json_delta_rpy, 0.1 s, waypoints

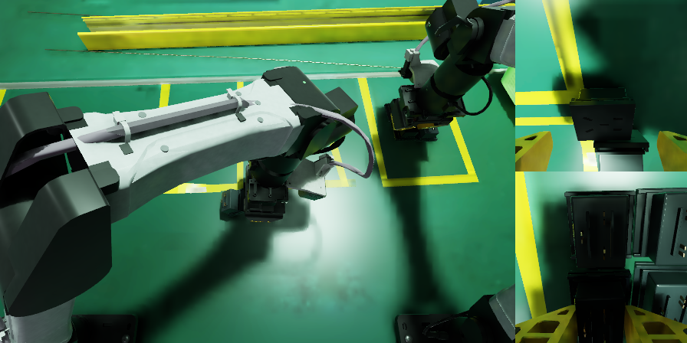R 379 -289 40, 7 0 -100, 5 -100 1, 28. L 237 12 54, 1 19 -98, -100 1 0, 69. Camera 52 13 563, 39 0 -92, 0 -100 0

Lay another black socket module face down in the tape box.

{"right": {"position": {"x": 2.4, "y": -1.6, "z": -8.1}, "rotation": {"roll": -0.9, "pitch": 0.5, "yaw": -0.5}, "grip": 0.00}, "left": {"position": {"x": 0.9, "y": 3.8, "z": -12.6}, "rotation": {"roll": -0.4, "pitch": 0.1, "yaw": 0.1}, "grip": 0.75}}
